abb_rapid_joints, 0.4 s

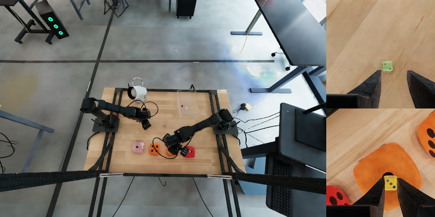R joints 24 115 90 -47 -10 -30, -194 -52 110, -28 21 -94, 59 80 0, 13. L joints 5 86 45 -32 -10 -32, 39 168 62, 20 -28 -94, -82 -57 0, 27. Camera -319 29 1056, 42 -1 -91, 2 -100 1
T_ROB_R: MoveAbsJ [23.6,115.2,89.7,-46.6,-9.9,-30.4], vmax, fine, tool0;
T_ROB_R: g_MoveTo 12.5;
T_ROB_L: MoveAbsJ [5.2,86.0,45.0,-32.2,-9.9,-31.5], vmax, fine, tool0;
T_ROB_L: g_MoveTo 26.6;

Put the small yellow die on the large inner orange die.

T_ROB_R: MoveAbsJ [24.0,115.6,87.8,-43.7,-8.7,-27.1], vmax, fine, tool0;
T_ROB_R: g_MoveTo 26.6;
T_ROB_L: MoveAbsJ [5.9,86.0,44.4,-31.7,-9.9,-31.9], vmax, fine, tool0;
T_ROB_L: g_MoveTo 26.5;
